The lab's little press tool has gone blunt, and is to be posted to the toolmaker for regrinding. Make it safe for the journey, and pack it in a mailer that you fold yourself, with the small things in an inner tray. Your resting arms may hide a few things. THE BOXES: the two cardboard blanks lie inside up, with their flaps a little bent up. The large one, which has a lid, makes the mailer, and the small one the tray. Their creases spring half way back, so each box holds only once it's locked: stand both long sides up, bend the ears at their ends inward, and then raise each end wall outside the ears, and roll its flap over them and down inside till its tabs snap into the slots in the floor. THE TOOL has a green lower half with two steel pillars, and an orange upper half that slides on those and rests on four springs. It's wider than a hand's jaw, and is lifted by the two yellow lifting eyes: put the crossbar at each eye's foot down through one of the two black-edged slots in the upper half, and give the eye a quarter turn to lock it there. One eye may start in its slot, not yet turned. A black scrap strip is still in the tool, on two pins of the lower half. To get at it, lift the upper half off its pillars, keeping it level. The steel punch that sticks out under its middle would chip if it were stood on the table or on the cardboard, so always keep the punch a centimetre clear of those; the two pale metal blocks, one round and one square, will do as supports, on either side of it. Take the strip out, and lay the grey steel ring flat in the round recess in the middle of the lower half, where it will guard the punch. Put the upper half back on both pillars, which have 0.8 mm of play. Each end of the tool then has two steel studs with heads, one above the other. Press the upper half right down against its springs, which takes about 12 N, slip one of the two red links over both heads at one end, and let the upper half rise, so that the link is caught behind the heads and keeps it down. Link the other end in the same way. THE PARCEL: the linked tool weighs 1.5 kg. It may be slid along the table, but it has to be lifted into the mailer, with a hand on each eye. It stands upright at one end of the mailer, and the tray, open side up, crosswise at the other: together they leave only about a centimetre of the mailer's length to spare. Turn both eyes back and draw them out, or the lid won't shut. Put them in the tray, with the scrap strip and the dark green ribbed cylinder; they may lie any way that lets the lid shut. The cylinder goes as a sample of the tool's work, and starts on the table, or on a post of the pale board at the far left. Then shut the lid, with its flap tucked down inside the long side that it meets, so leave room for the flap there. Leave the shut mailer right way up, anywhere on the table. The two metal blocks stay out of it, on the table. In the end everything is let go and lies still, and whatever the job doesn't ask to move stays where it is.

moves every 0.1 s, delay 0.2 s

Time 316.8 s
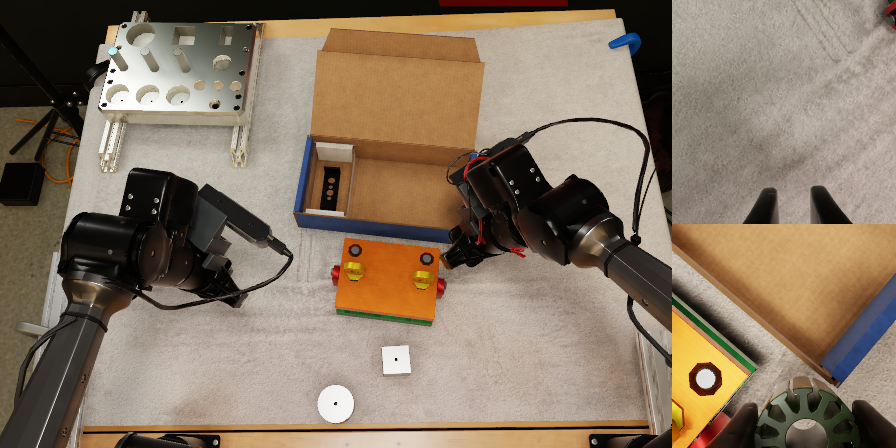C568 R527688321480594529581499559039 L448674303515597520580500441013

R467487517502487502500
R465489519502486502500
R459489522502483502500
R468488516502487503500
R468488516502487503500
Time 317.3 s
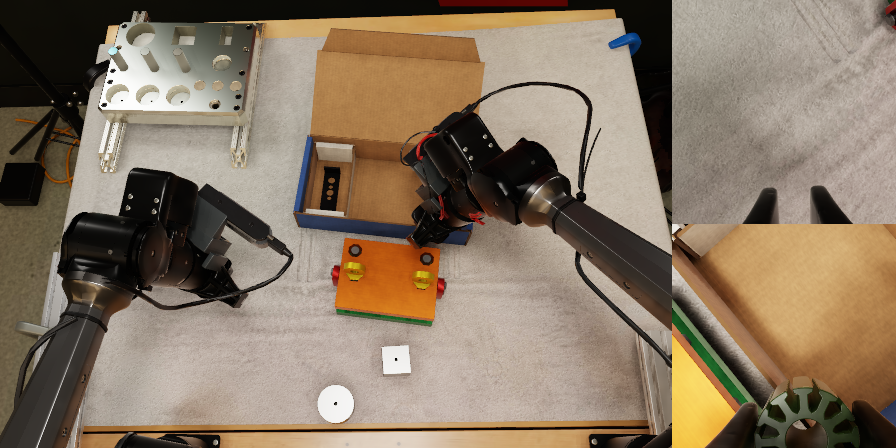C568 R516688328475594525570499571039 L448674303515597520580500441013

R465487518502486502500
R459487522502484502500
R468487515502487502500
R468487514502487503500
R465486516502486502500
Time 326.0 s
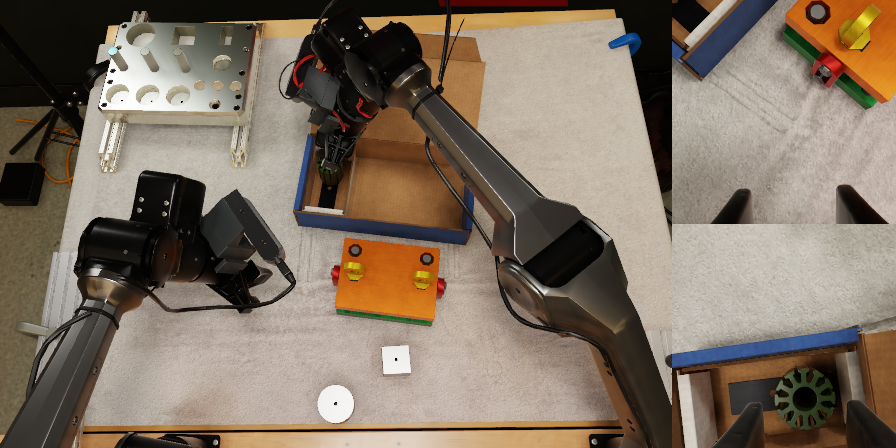C568 R481682354462592510525500597035 L460676306541589521556493418034

R516472477504497514500 L518511501502514492500
R519481473505497514500 L518511501502514492500
R522489468505497514500 L519511501502515492500
R513492478504498511500 L514509500501511494500
R514491478504498511500 L514509499501511494500
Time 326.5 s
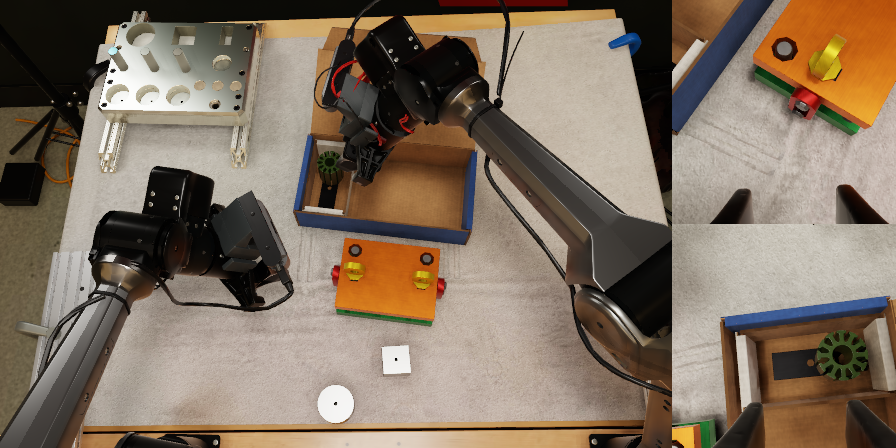C568 R491674342448585510523502597034 L467679308554583515539492408034

R517491475504497512500 L515510499501511493500
R522492469504497514500 L518510500502513492500
R514491478504497511500 L514509499501510494500
R514491478504497511500 L514509499501511494500
R517492474505497511500 L515509499501512493500
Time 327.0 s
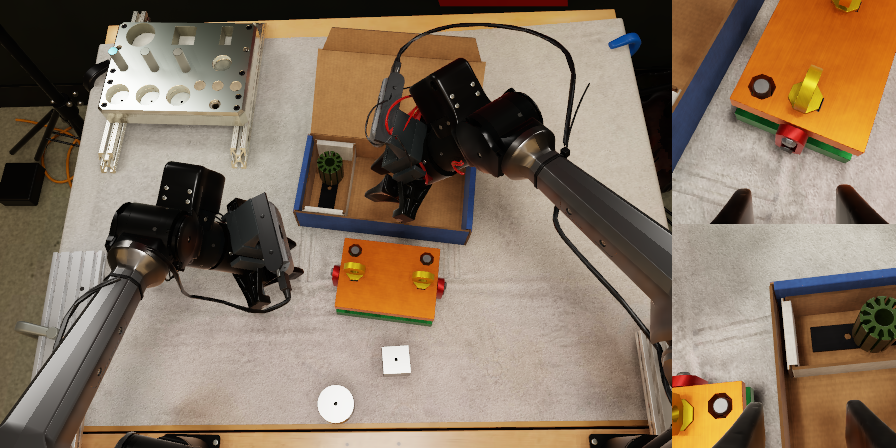C568 R498674332438578511521502598034 L471681309562578510526492404034

R523493468504497513500 L518509500502514492500
R515493477504497510500 L514506501502511494500
R515492477504497510500 L515505502503511494500
R518493473504497511500 L516505502503511493500
R523493467504497513500 L518506502503513491500
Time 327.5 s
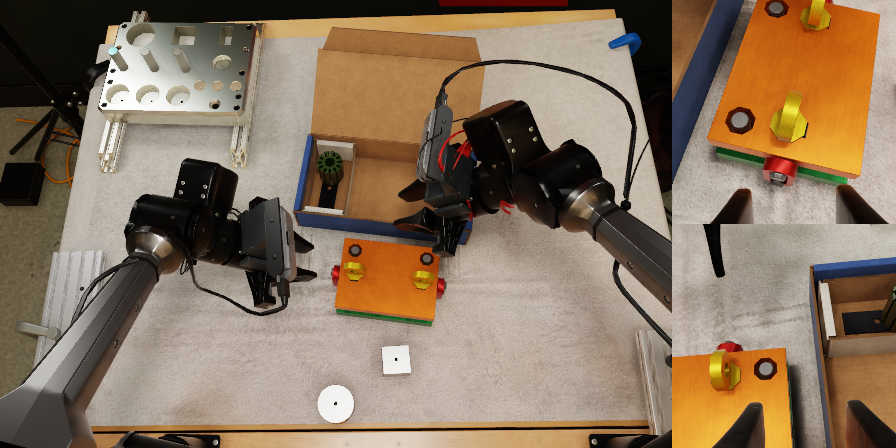C568 R507674322429569513519502598034 L476683309569573502511493401034

R516494477503497510500 L514505502502510493500
R514501478504497510500 L514505502502511493500
R516507476504497511500 L516505502503512493500
R519512473504497512500 L518506501503513492500
R512507481503497510500 L514505500502510494500
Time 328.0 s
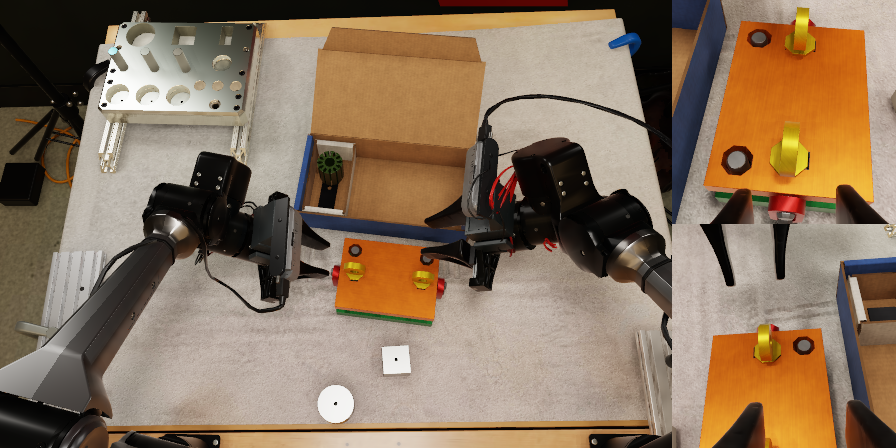C568 R516675311420558513517501599034 L482685311575566494495497400034

R505509490503497506500 L508503499501506496500
R500511496503498504500 L504502499500503498500
R499514497503498503500 L503502499
R499515498 L503502498
R499513498 L503502498
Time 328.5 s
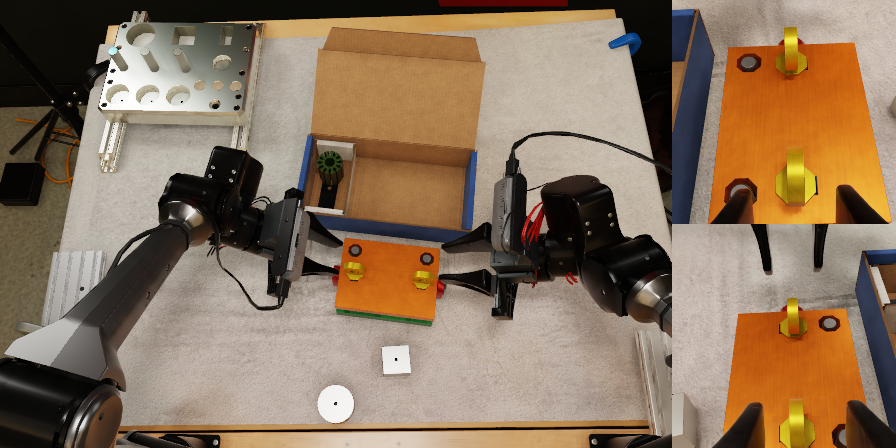C568 R519680306415551513515500599034 L485686311578562490486501401034

R499510498 L502502498
R499509498
R499509498
R499509498
R499508498
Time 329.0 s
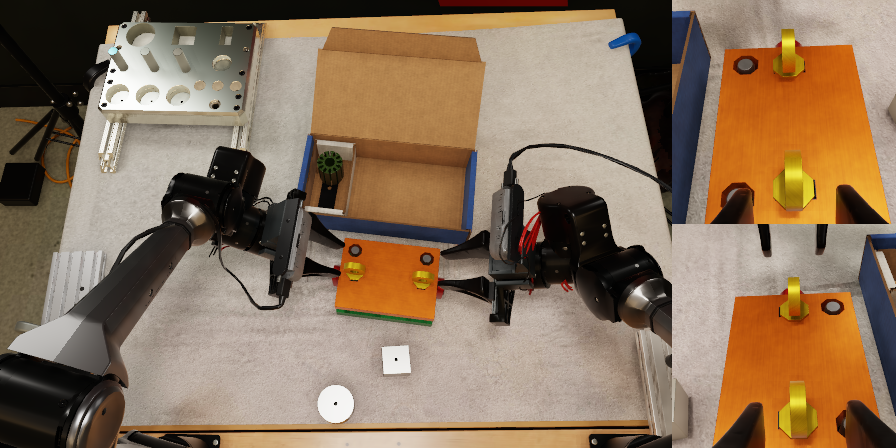C568 R520685306415551513515499599034 L485686311578562489486500401034

R499505498
R499502498
R499500498
R499500497
R499500497
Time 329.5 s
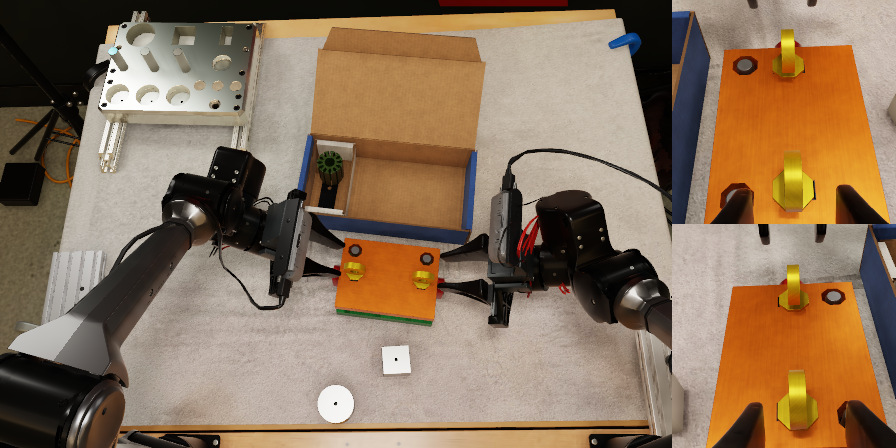C568 R520687306415551514515499599034 L486686311578562488486500401034

R499500497
R499500498
hold
hold
hold
R494506501 L506507499
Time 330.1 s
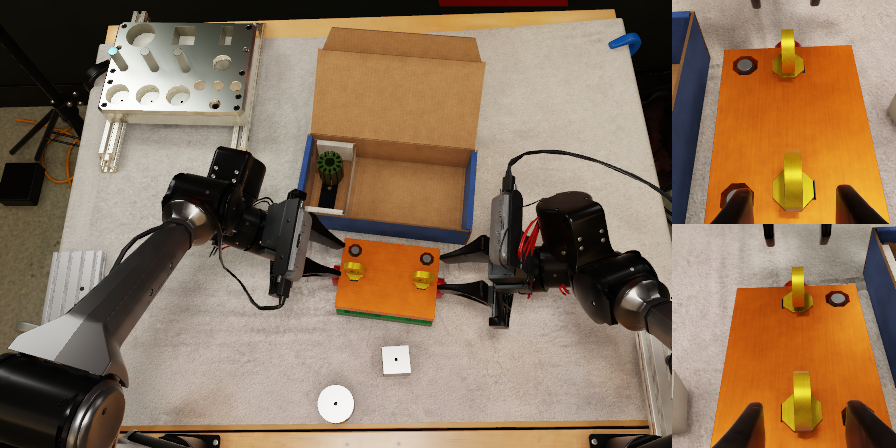C568 R520687305414550513514499599034 L486686311578562488486500401034

R489511502 L510512499
R486513502 L512515498
R490509502 L508512498
R491508503 L506510498
R492507503 L506509499
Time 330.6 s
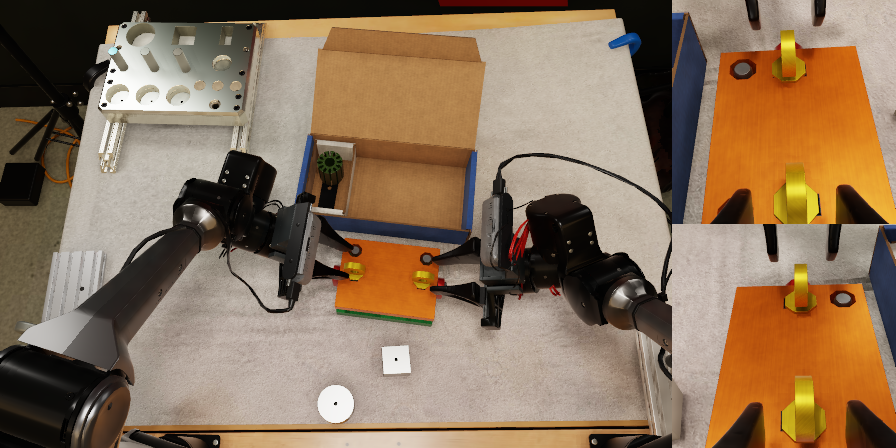C568 R517690306414549512513499599034 L489689310578561488485501401034

R491507502 L506510499
R492507502 L505510499
R493507502 L505510499
R493507502 L504510499
R493506502 L504509499
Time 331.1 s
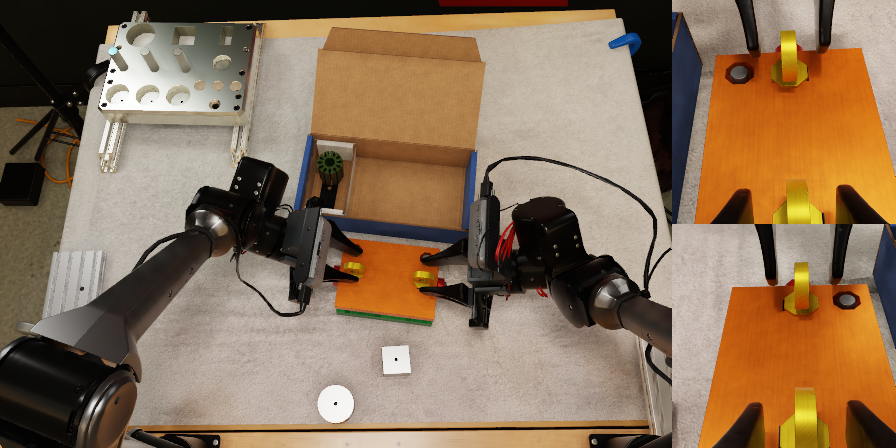C568 R514693306414549512513499599034 L492692310579561488485500401034

R495504502 L502507499
R497502502 L500506499
R499501502 L498505500
R499501502 L498504500
R499501502 L498504500
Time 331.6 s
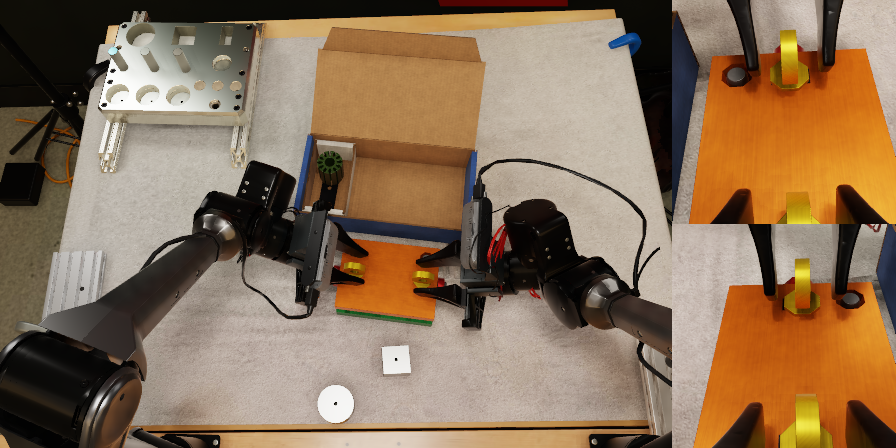C568 R512694306414549512513499599034 L493693310579560488485500401034

R499500502 L498503500
R499500501500501500466 L498503500499499501466
R499500501500501500466 L499502500499500501466
R499499501500501500480 L499501500500500500480
R500500500500500500493 L499500500500500500492
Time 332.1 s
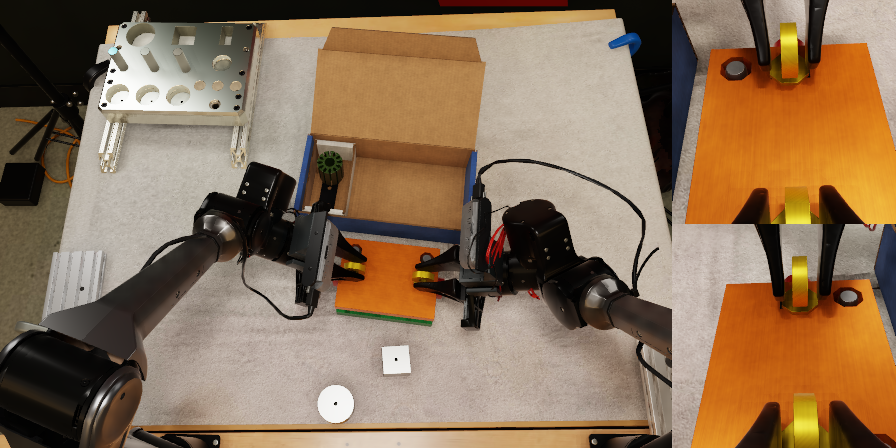C568 R512695307414550513514499599014 L493694310578561488485500401014

R500500500500500500492 L499500500500500500492
R500500500500500500492 L499500500500500500492
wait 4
R500488500501499501492 L501489500
R499477501 L502478501500500498492
R499469501 L502469501
R498460503502499503492 L503461503502500497492
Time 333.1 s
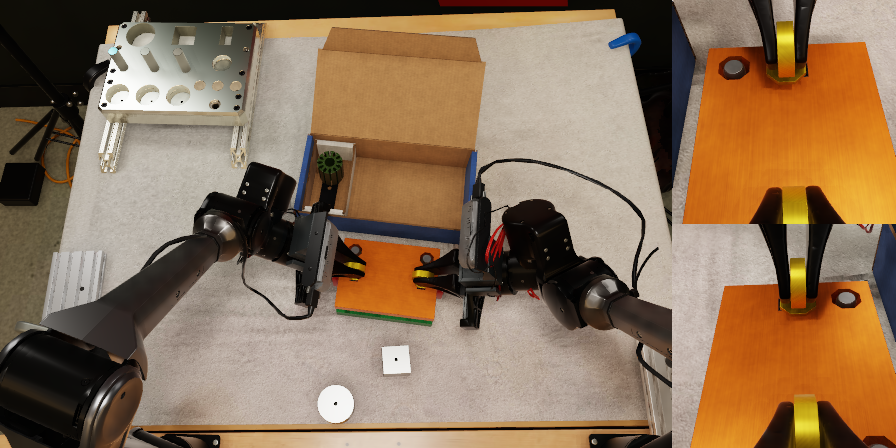C568 R512695306415551512514500599008 L493694308577562486485498401009

R498453507505500504492 L502453508504499497492
R498450509505500504492 L502450511505499496492
R498450509505500504492 L502449510506499496492
R498449508505500504492 L502449509505499496492
R498458508506500505492 L502458509506499495492
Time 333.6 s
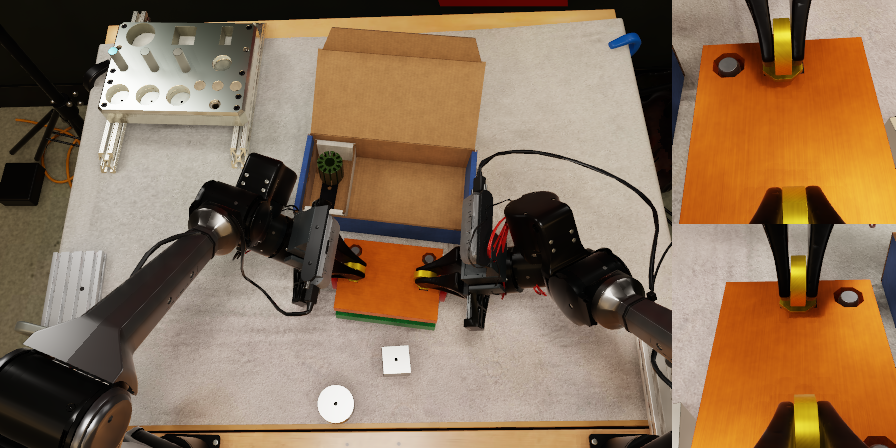C568 R512687304416553510514503599008 L493686307576563484484495401009

R499467508506500505492 L502467509505499495492
R498474507506500504492 L502474509505499495492
R498476508505500504492 L502476509505499495492
R498476508505500504492 L502477509505499495492
R498476508506500505492 L502477509506499495492
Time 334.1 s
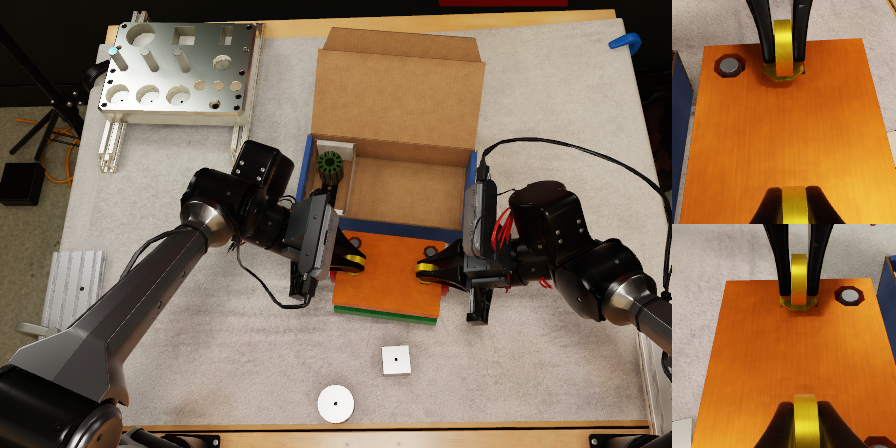C568 R512681305416553510514503599008 L493681307576563484484495401009

R499479507505500504492 L503479508505499496492
R499485505504500503492 L503485505503500496492
R498491503502499503492 L503491502
R498496500 L502496499
R498498499 L503498498
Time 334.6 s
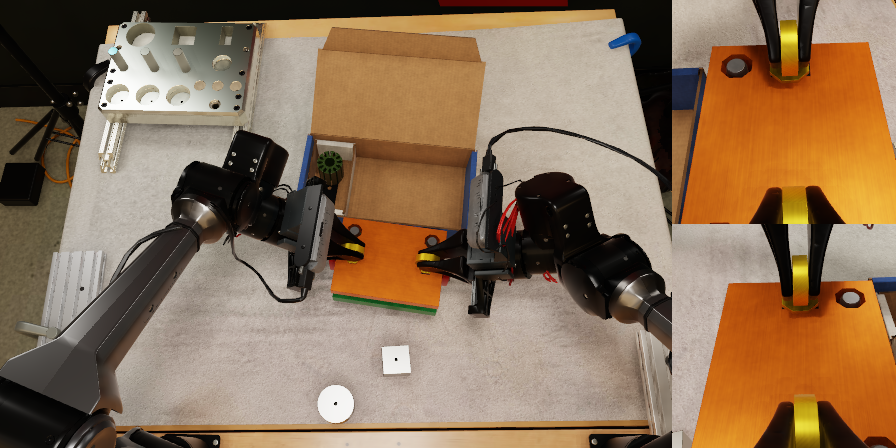C568 R512676307415550513515499599008 L493676310578562488485500401009

R498498499 L503498498
R498499499 L502499498
R501499511 L505498511
R504499524 L507498523
R507498534 L510498533501500500492
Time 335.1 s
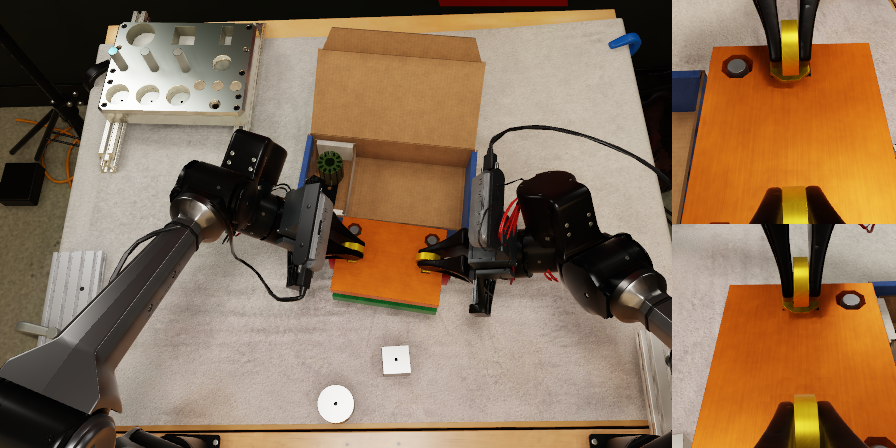C568 R512676307414549513514500599008 L493675310578561488486499401009

R509499537502498499492 L511499536
R509500535 L512500535
R508501534 L511501534
R508501532 L511501534500501500492
R508501532 L511501534
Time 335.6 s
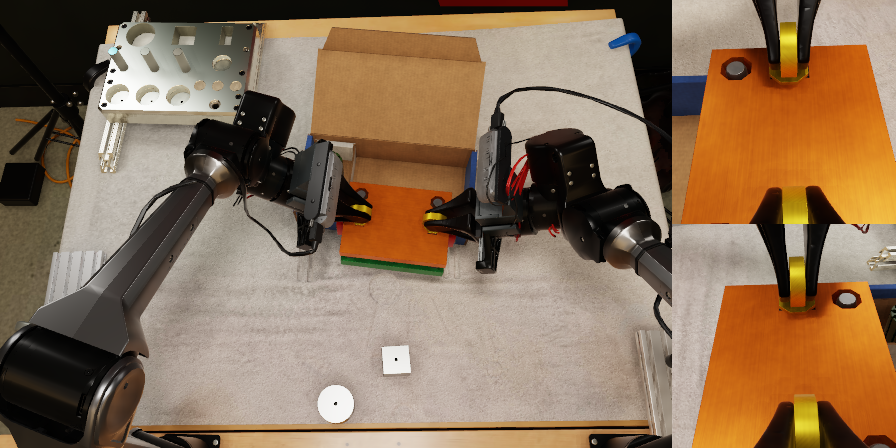C568 R515675321414549513515498599008 L496674324579561489487499401009

R507500529 L511500531
R506500525 L510500527501500499492
R505500519 L508500521
R502500510499497500492 L506500512
R501500507499497500492 L505500510
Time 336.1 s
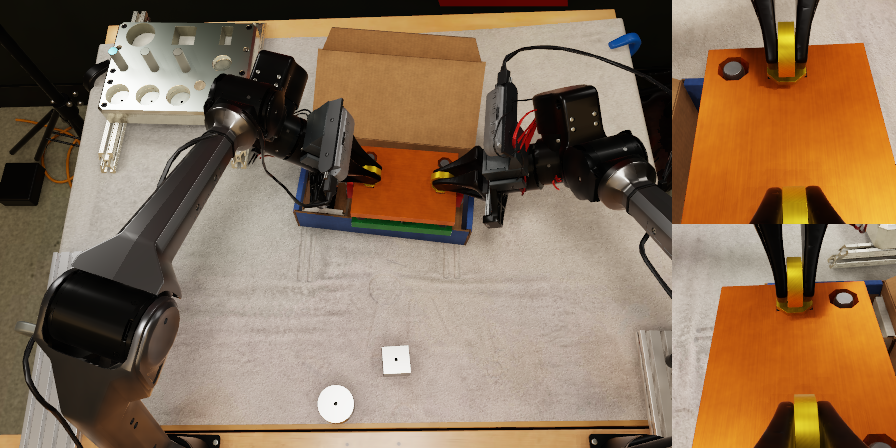C568 R519675337414549514514498599008 L500675338579561490488500401009

R501499505499497501492 L505499509
R501499505 L505499509
R501499505 L505499509
R501499504 L504499508
R500498504 L504499508
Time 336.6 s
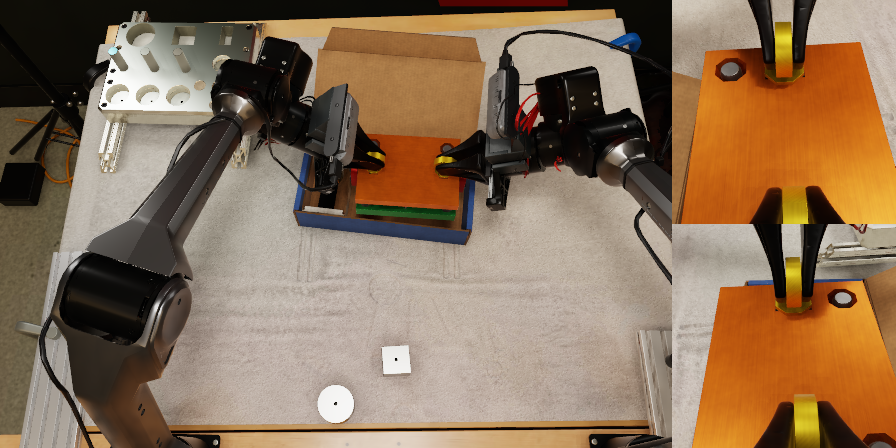C568 R520675341414549513513498599008 L501675343579561490488500401009

R500498504 L504498508
R500498502 L504498505
R499498499 L503498502
R499498496 L503499500
R499499495 L503499499
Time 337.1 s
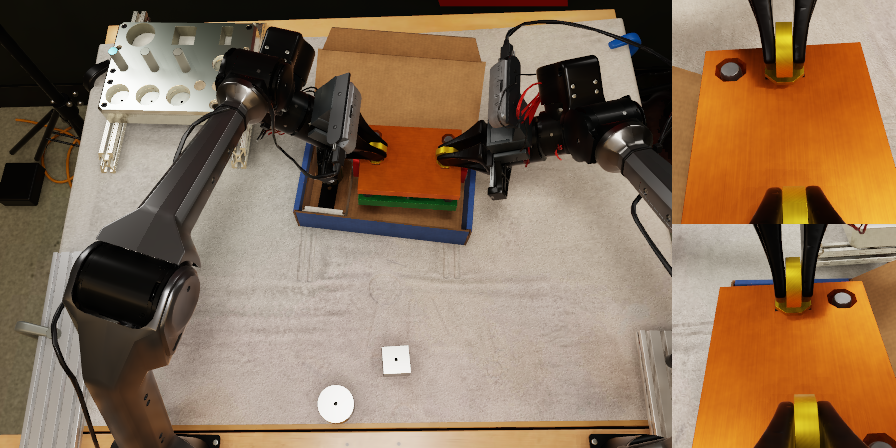C568 R521675344414549513513498599008 L501675346579561490488499401009

R499499495 L503499499
R499499495 L502499499
R499499496 L502499499
R499498497 L502499499
R499498498 L502499499
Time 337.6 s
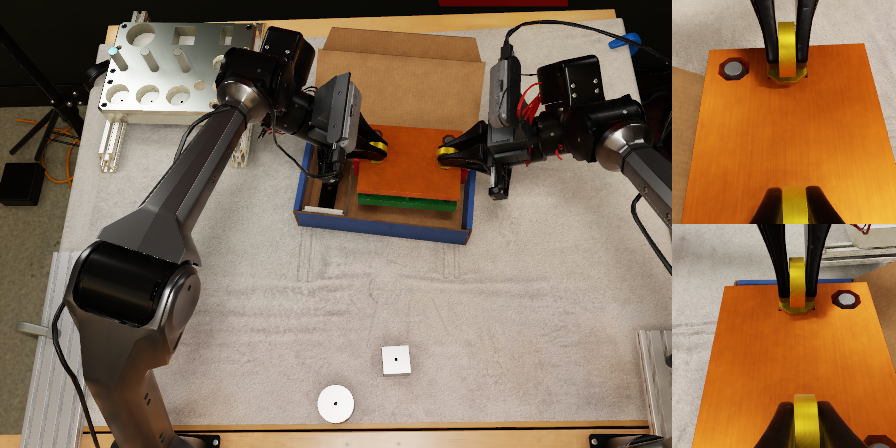C568 R521676343413549511512499599008 L501675346579561490488499401009

R499498499 L502499499
L502499499
L502499499
R500505500 L503505500
R501511501 L503512500
R501517501 L503517500
R500523501 L502521500
R500525500 L502524499499499500492
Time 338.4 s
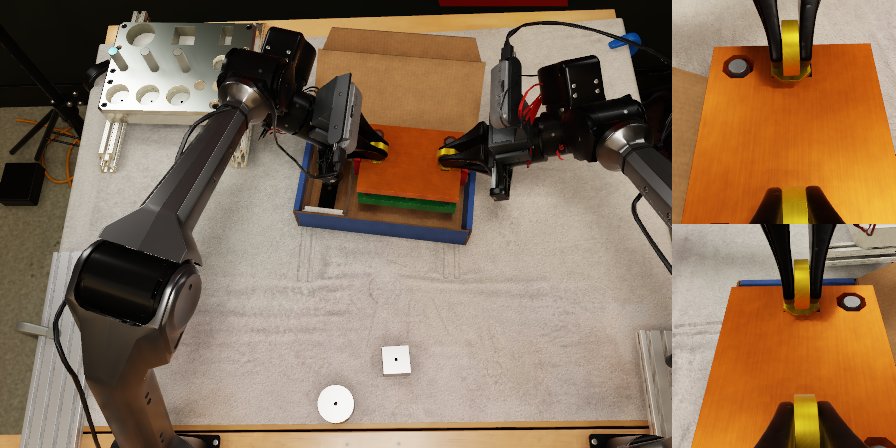C568 R521676344413548511512499599008 L502676346579561490488500401009

R499525499499499499492 L501524499
R499525499 L501524499
R499524499 L501523499
R499524499 L501523499
R499522499 L501521499
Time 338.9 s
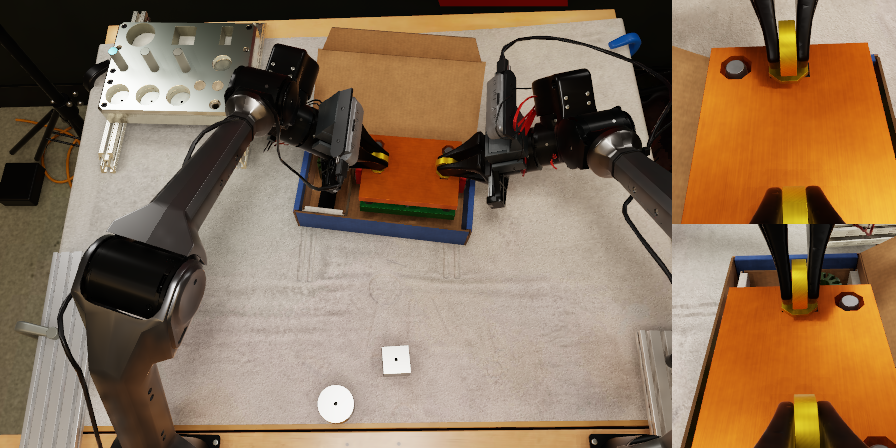C568 R521684344413549510512500599008 L502684346579560491488500401009

R499518499 L501516499
R500515498 L501514498
R500513498 L500512498499499501492
R500513498 L500512498
R500514498 L500513498
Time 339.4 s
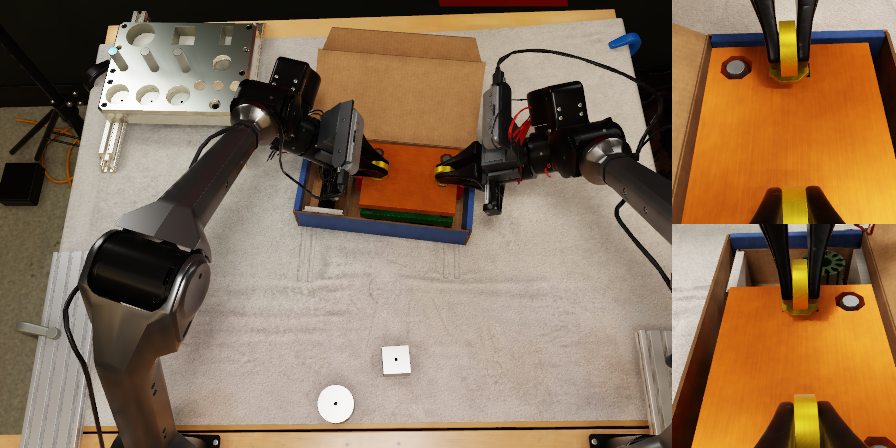C568 R521690344413549510511499599008 L502690346579560491488500401009

R501515497499500499492 L499514498499499502492
R501515497 L499515498
R501513497 L499512498
R501510497 L499509498
R501508497 L499507498
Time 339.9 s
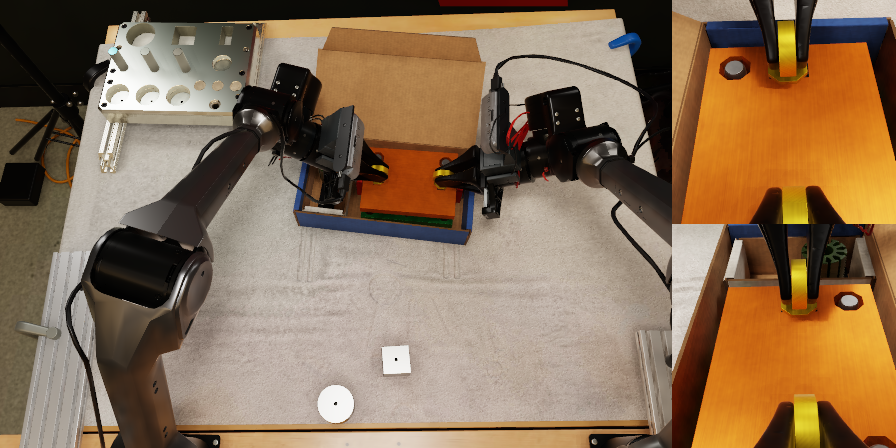C568 R521693344413549510511499599008 L502693346579560491488500401009

R500507498 L499506498
R500506497 L499506498
R500506497 L499506498
R500506497 L498506499
R500505498 L498505499
